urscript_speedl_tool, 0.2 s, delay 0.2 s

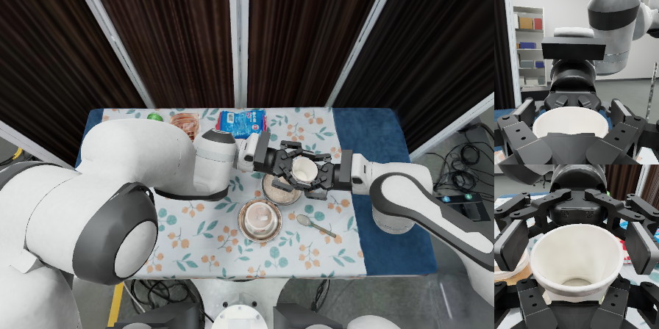R 162 763 285, -89 42 20, 22 0 98, 59. L 188 710 280, 97 0 -24, -24 -1 -97, 85. Camera 882, 1 92 39, 100 -2 0

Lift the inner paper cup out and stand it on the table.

speedl(in_tool([0.000, 0.000, 0.000, 0.00, 0.00, 0.00]), a=5) # right
rq_move(78) # right
speedl(in_tool([-0.002, 0.000, -0.001, 0.00, 0.00, 0.00]), a=5) # left
rq_move(0) # left
